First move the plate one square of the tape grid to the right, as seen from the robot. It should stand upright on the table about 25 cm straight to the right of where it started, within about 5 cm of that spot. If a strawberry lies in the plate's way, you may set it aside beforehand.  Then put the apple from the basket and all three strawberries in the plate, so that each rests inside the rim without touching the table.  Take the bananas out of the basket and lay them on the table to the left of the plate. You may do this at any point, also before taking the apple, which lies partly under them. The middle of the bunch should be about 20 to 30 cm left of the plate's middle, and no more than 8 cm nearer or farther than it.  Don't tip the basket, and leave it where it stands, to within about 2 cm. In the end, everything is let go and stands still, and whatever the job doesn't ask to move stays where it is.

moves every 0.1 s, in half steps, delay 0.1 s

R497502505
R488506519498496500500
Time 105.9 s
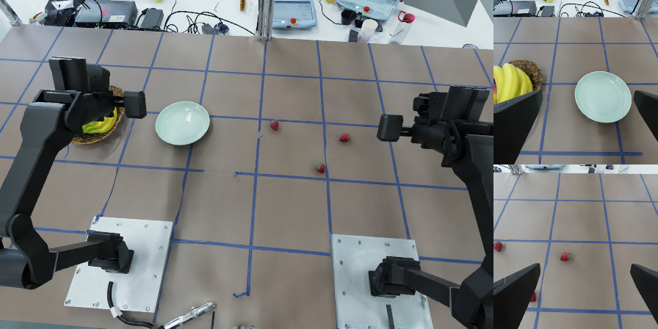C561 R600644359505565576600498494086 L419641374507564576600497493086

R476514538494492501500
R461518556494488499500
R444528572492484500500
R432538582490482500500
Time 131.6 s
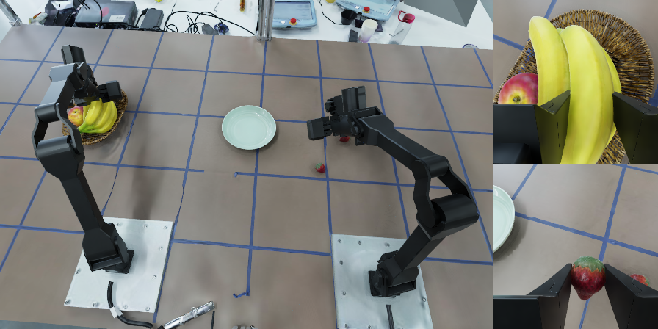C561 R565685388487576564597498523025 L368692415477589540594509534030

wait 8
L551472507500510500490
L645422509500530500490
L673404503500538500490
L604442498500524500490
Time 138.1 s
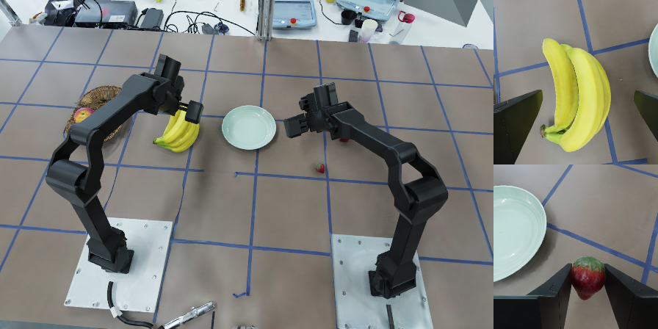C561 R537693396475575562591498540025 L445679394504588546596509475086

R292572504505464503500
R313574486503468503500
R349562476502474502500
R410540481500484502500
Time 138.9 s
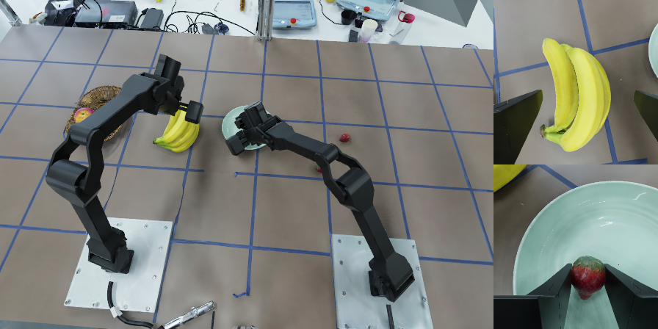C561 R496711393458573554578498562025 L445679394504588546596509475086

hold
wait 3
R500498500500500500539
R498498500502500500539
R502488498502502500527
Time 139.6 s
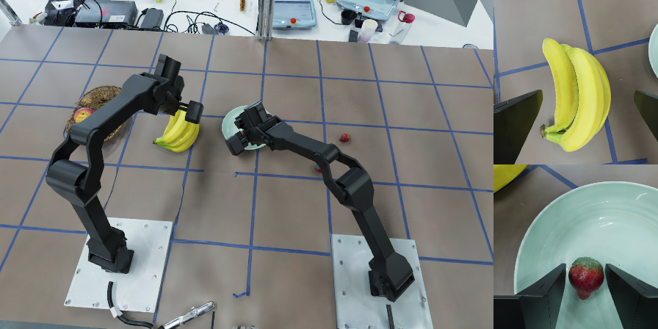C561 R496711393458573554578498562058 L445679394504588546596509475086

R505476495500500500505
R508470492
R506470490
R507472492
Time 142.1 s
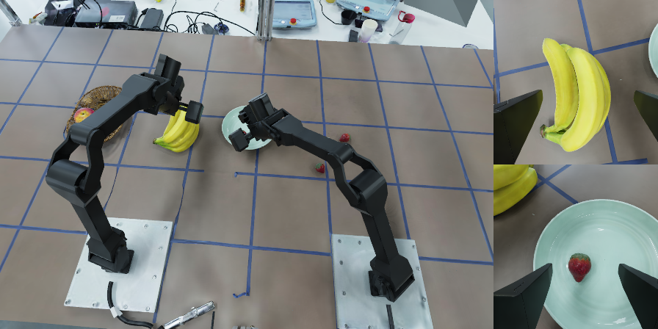C561 R502698389460573555579498561062 L445679394504588546596509475086

R581490484495512497500
R595490477495514495500
R603492465493514497500
R611494457493514497500
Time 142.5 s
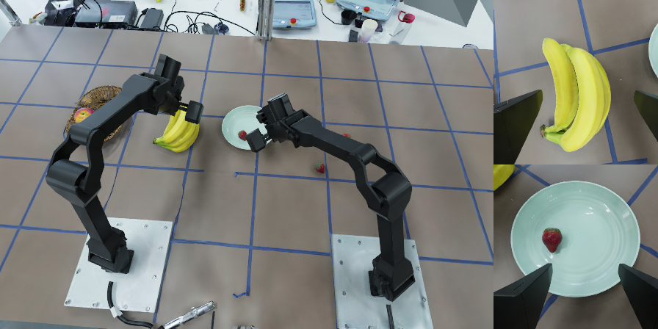C561 R520695385467576555584498554062 L445679394504588546596509475086

R618502448493516495500
R616508440493516495500
R612510433493516495500
R605516430493516495500
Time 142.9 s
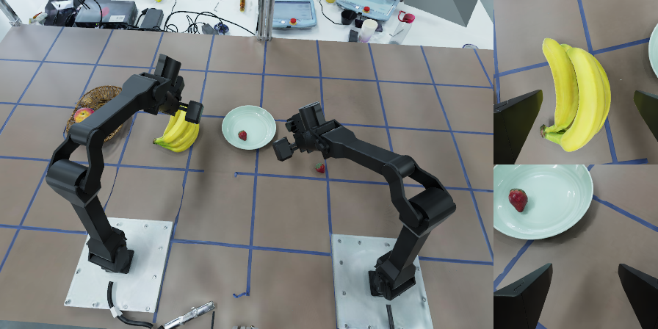C561 R543695374475580555590498544062 L445679394504588546596509475086

R597520428493516497500
R585522430493514497500
R572524435493512497500
R556522445496510499500
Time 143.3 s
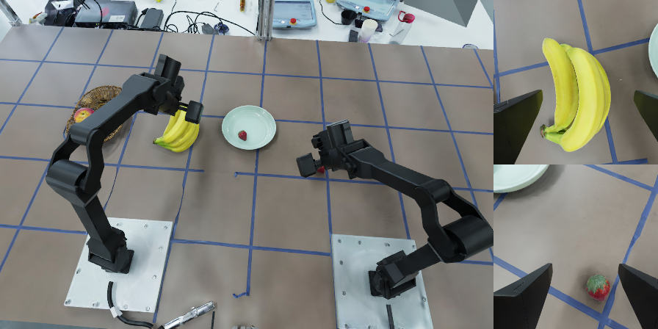C561 R560699360482582554593497535062 L445679394504588546596509475086

R538516457498506498500
R524508476
R510504490
hold
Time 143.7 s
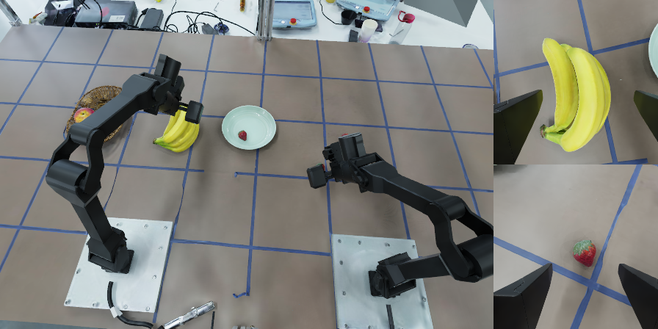C561 R565701354484583553594497533062 L445679394504588546596509475086

hold
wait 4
R496512511
R491542535
R487570552
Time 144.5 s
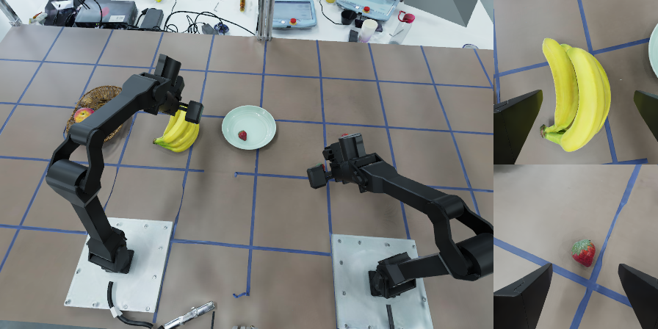C561 R565704357484583553595497533062 L445679394504588546596509475086

R489562543
R494530520
R499508504
hold
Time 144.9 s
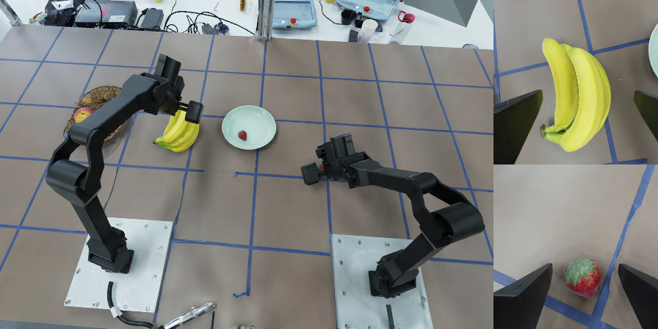C561 R564712362484583554595497532062 L445679394504588546596509475086

hold
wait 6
R498500500500502500460
R500502500500502500460
R500500500500500500470
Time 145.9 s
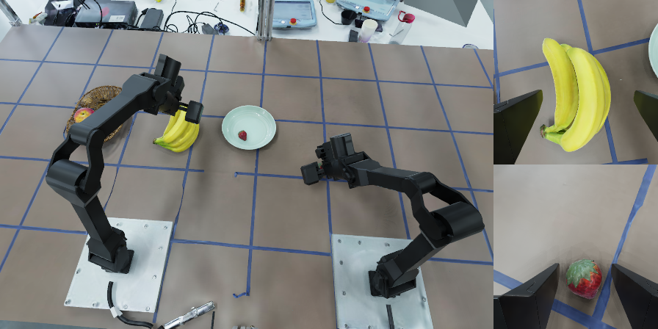C561 R563712362484583553594497533039 L445679394504588546596509475086

R502500500500500500491
R500500500500500500494
R500500498500500500494
R498500500500500500494
R500502498498500500504
hold
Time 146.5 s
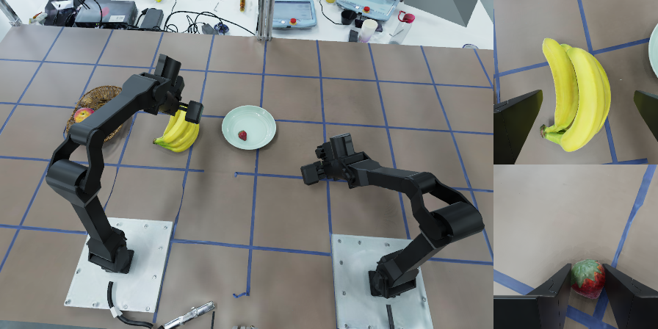C561 R563712362484583553595497532026 L445679394504588546596509475086

hold
hold
R497498505
R488490519502498502500
R475482536
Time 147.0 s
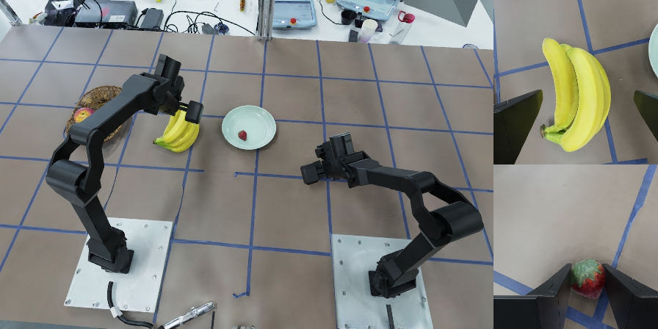C561 R563712364484583553595497533026 L445679394504588546596509475086

R461474554504496501500
R449466566506494501500
R440462571507492503500
R434458572505490503500
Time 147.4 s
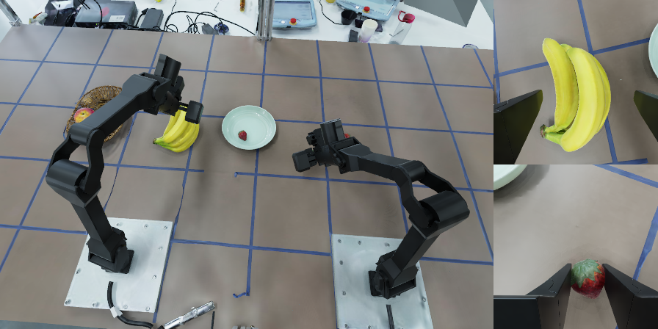C561 R554707374481581555593498536026 L445679394504588546596509475086

R430458573505490503500
R429458569507490503500
R430460562507492503500
R434464553505492503500
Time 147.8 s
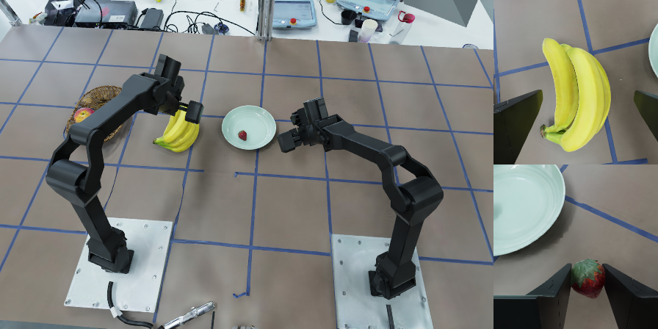C561 R539698390476578557591498542026 L445679394504588546596509475086

R440468542505492503500
R450474533504494501500
R462482523502496502500
R476490513
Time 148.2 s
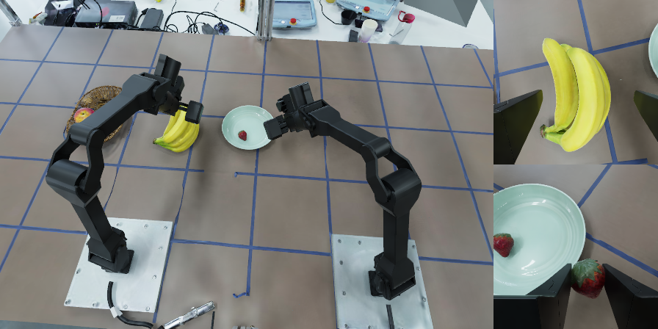C561 R528693397472576558589498546026 L445679394504588546596509475086

R491496506
hold
hold
hold
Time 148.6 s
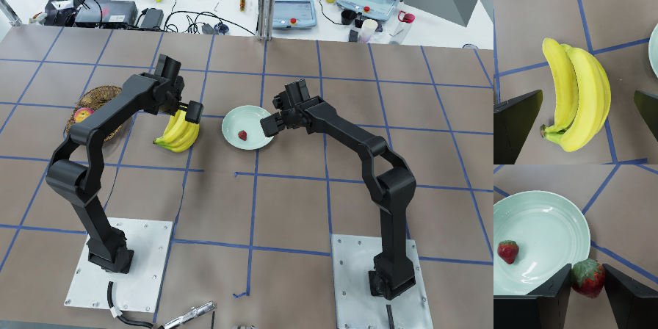C561 R528693398471576558589498546026 L445679394504588546596509475086

hold
R480520513502498502500
R432566533505492503500
R395602545509488504500
R407592533507490505500
R455546512502494502500
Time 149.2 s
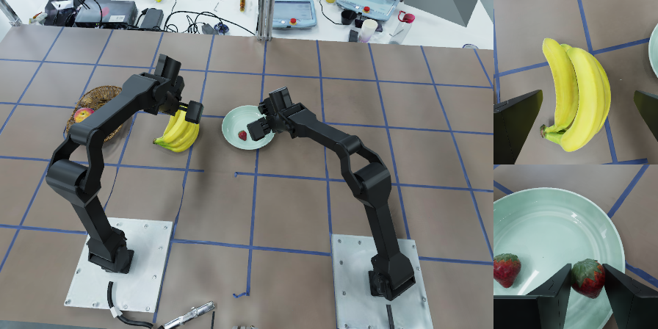C561 R512710403466574559585498552026 L445679394504588546596509475086

R491506506
hold
hold
hold
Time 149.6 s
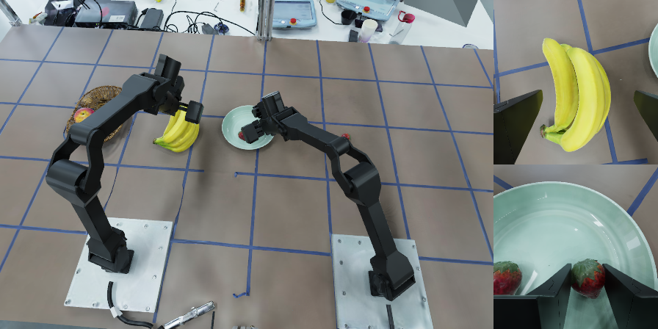C561 R511711404466573559585498552026 L445679394504588546596509475086

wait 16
R500498500502500500539
R502500500500500500539
R501490496500500500527
R505478493500500500506
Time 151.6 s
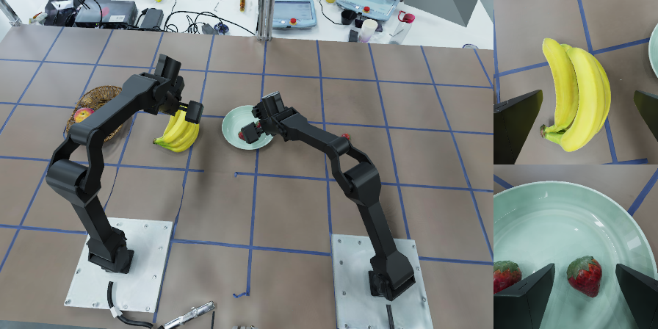C561 R511711404466573559585498552062 L445679394504588546596509475086

R506470490
R506470489
R504472489
R506472490
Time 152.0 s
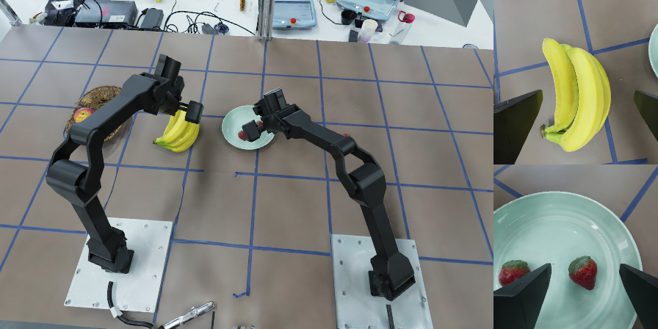C561 R512704403466573559585498552065 L445679394504588546596509475086

R504472489
R506470490
R505482493
R502494498
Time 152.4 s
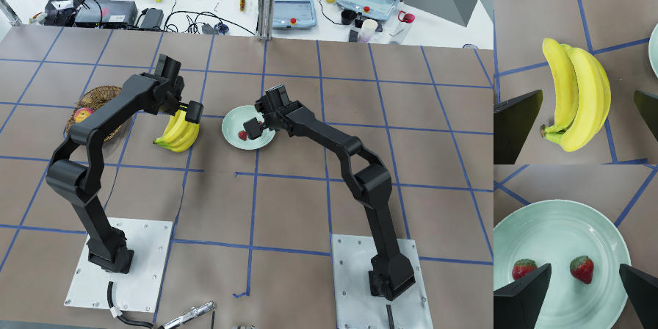C561 R513699401466573559585498552065 L445679394504588546596509475086

hold
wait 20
R519500504500504500500
R572498509498512498500
R637496511493524497500
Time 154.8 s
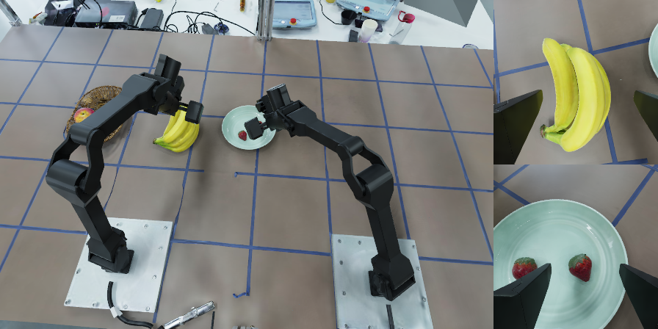C561 R516699401467573559586498551065 L445679394504588546596509475086

R693500503489534494500
R726504485487540495500
R730508456487542495500
R717512434487542497500
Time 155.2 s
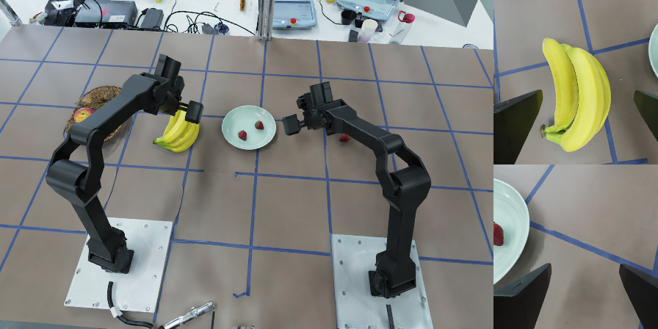C561 R554699400484579559596498529065 L445679394504588546596509475086

R684514423487538499500
R638514429489530498500
R582512451494518499500
R531504481498506500500
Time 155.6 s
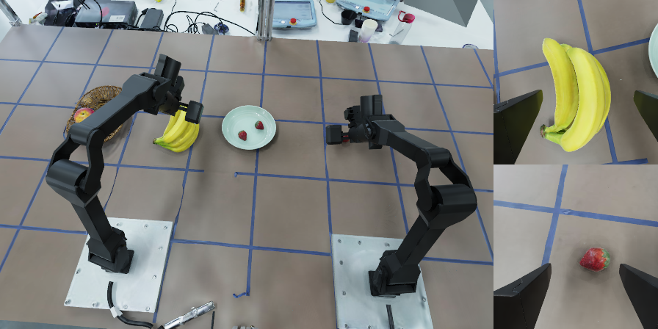C561 R587700387499583555600497506065 L445679394504588546596509475086

R505500497
hold
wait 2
R498520519
R499566553
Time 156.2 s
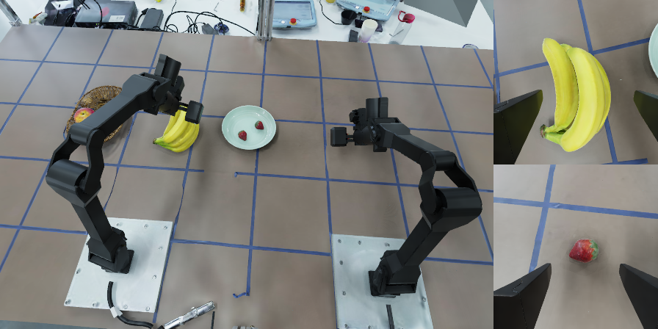C561 R590701387500583555600498504065 L445679394504588546596509475086

R503584559
R503550532
R502512508
hold
